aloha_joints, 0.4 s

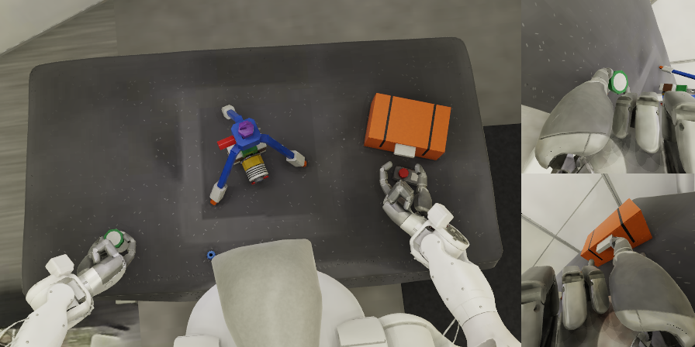R joints -23 -52 88 98 93 -13 -28, 421 -360 82, 97 -20 15, -22 -97 11, 54, tips -53 -66 199, -51 -129 198, -23 -77 97, -4 -81 91, 15 -88 82. L joints 103 -109 -49 113 132 -34 -20, 314 354 91, 89 1 -45, 2 -100 2, 41, tips -47 73 199, -46 125 199, -21 75 100, -1 76 94, 18 83 84. Camera 75 26 1538, 24 -2 -97, -10 -100 0
[1.790, -1.898, -0.852, 1.973, 2.302, -0.601, -0.349, 0.42, -0.047, 0.073, 0.199, -0.046, 0.125, 0.199, -0.021, 0.075, 0.100, -0.001, 0.076, 0.094, 0.018, 0.083, 0.084, -0.395, -0.901, 1.528, 1.704, 1.626, -0.219, -0.493, 0.56, -0.053, -0.066, 0.199, -0.051, -0.129, 0.198, -0.023, -0.077, 0.097, -0.004, -0.081, 0.091, 0.015, -0.088, 0.082]

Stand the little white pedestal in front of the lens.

[1.798, -1.851, -0.874, 2.006, 2.312, -0.571, -0.337, 0.27, -0.047, 0.072, 0.199, -0.046, 0.125, 0.199, -0.021, 0.075, 0.100, -0.001, 0.076, 0.094, 0.018, 0.083, 0.084, -0.396, -0.930, 1.524, 1.697, 1.565, -0.196, -0.509, 0.51, -0.052, -0.068, 0.198, -0.050, -0.127, 0.197, -0.023, -0.077, 0.097, -0.004, -0.081, 0.091, 0.015, -0.088, 0.082]
